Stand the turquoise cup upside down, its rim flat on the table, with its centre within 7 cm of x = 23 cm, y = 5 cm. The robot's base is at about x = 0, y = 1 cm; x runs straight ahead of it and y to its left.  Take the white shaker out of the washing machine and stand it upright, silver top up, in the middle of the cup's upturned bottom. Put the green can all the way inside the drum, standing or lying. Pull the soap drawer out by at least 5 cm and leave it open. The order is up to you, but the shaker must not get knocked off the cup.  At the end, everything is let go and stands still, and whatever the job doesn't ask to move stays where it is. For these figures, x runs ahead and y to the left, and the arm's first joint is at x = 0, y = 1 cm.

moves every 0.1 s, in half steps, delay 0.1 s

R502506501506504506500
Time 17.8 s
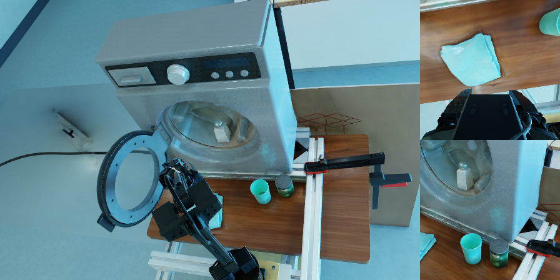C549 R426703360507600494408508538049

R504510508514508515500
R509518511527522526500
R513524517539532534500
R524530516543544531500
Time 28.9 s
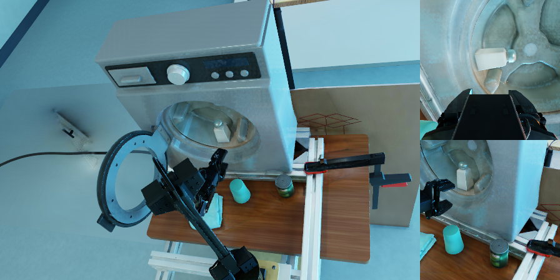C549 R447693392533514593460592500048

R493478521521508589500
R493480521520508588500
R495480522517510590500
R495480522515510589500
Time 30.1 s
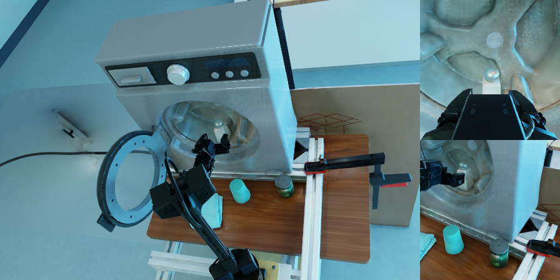C549 R442691404522526594403496524048

R504502499
R504502499
hold
hold
hold
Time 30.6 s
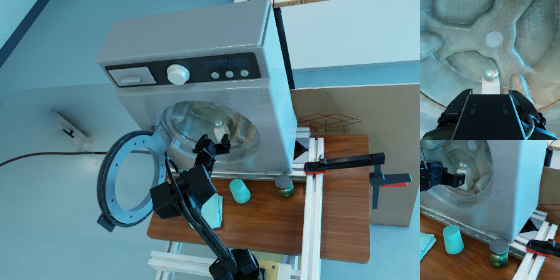C549 R443691404522527594403497524048

R503504505
R503504511
R506512527
R510516535
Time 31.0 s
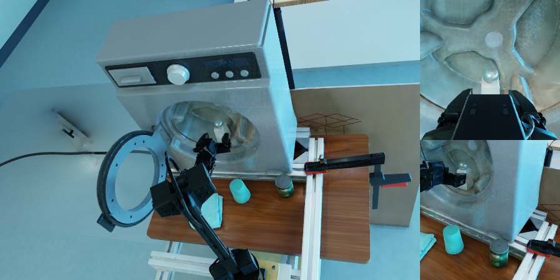C549 R443691407522526594403496524048

R508514528500502500500
R505510523
R503506522
R506508521
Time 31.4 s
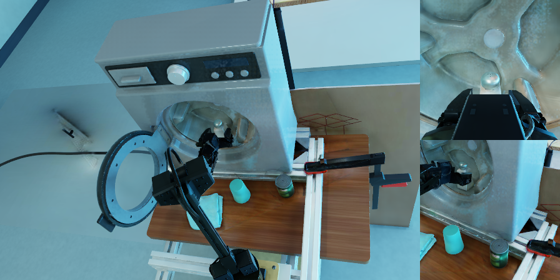C549 R444693412523526594403496525048

R505508516
R504508514
R501506509
R503504511
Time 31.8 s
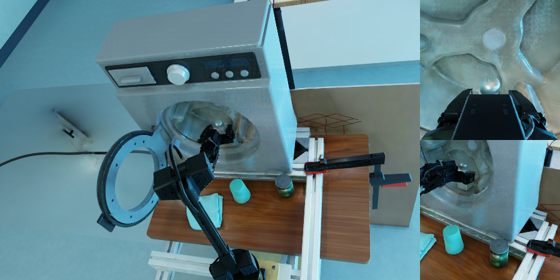C549 R445694415523526594403496525048

R502506513
R503506511
R502504507
hold
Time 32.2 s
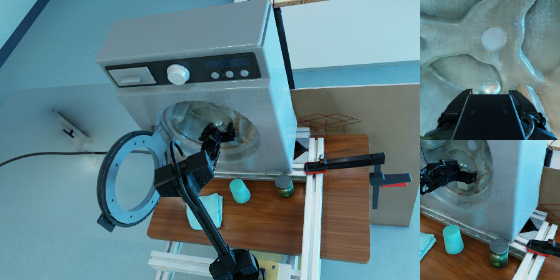C549 R445695416523526594403496525048

hold
hold
hold
R498500499500500500470
R500500500500500500470
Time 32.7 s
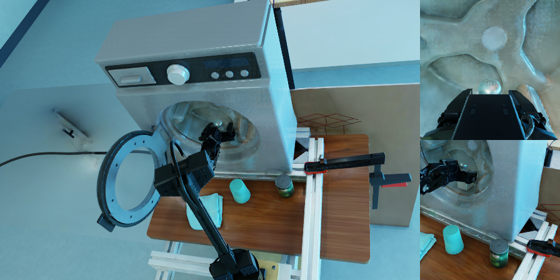C549 R445695417523526594403496525036

R500500500500500500483
R500500500500500500489
R500500500500500500489
R500500500500500500489
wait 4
R497488495
R493476489
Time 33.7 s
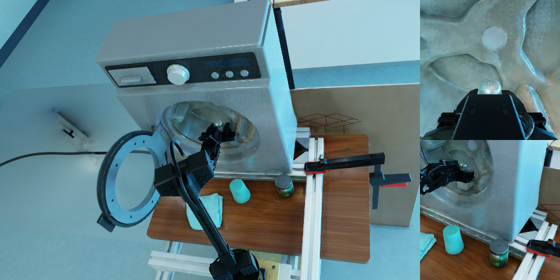C549 R445695417523527594403496525029

R495470463501508503490
R503464438506518506490
R503486413506524506490
R508504397505532504490
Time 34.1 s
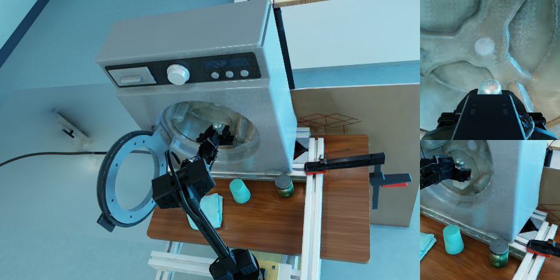C549 R447690406534526591408489537029

R514526393497532497490
R515538397490530491490
R515542415490526486490
R510542432490516484490
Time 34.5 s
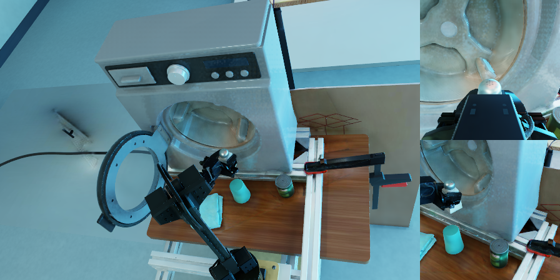C549 R450696386555528579419493558029

R504536463493508489490
R499524491498500493490
R500510500
hold
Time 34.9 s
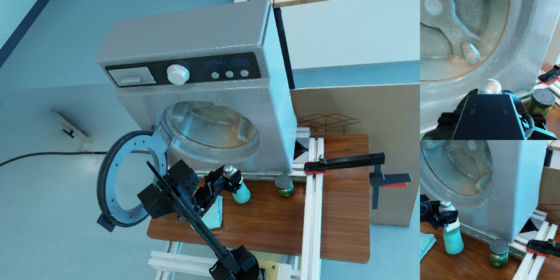C549 R451703381559529575422499562029

hold
R501496498
R501496498
hold
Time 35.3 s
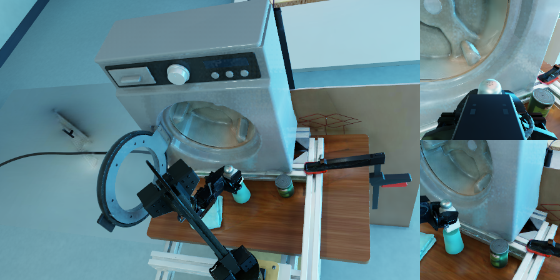C549 R451703382559528575422499562029

hold
hold
R499502496499500502490
R501506492497502503490
R499512496
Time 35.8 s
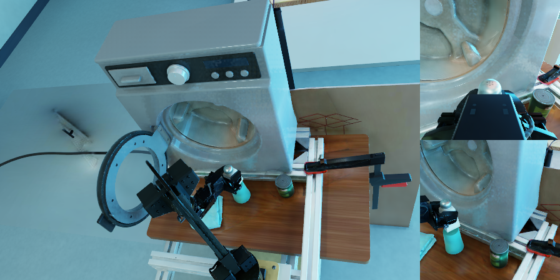C549 R451703381559528576421498562029

R499516497499500502490
R499512497
R500508500
R499506502
